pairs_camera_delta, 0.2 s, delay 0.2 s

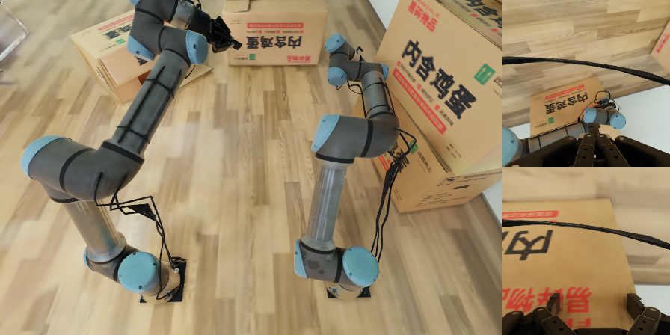R 565 -405 1184, 77 29 57, -10 -83 55, 88. L -48 -403 835, 80 18 57, 0 -95 30, 0. Camera 1060, -2 -56 -83

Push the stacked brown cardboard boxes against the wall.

R: position x=+29 y=-13 z=+5 rotation rx=+0.1 ry=+1.8 rz=+2.6 grip=-1 | L: position x=+0 y=+0 z=+0
